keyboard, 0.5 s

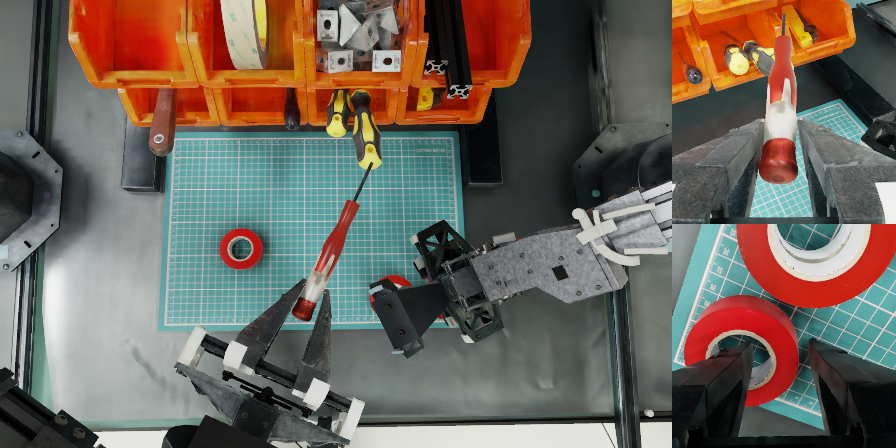R 158 654 21, -5 100 -4, -45 1 89, 32. L -17 416 -2, 39 23 89, 91 2 -40, 18. Camera 678, 2 99 16, 100 -2 0

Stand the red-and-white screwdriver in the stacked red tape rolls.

R> a12 r64 s4 k11 e13 j10 z5 L> s1 x18
